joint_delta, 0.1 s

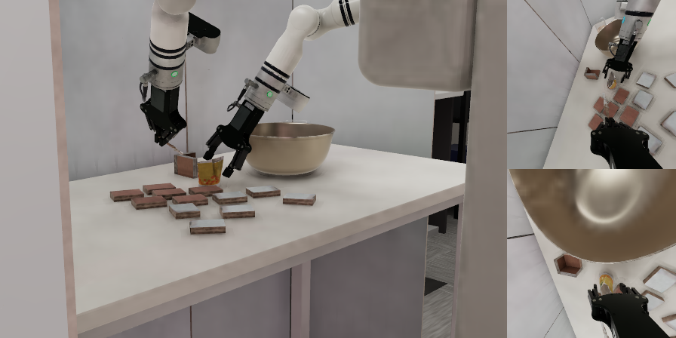R joints 54 115 -111 -41 53 44 115, 478 -24 52, 37 38 -85, -93 9 -36, 62. L joints -67 -72 1 -86 -24 17 142, 456 138 122, 49 -31 -81, -87 -22 -44, 7. Camera -524 913 326, 68 -70 -21, -72 -70 0

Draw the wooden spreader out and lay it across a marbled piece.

R444455484356464565568501 L768471316517657492447493
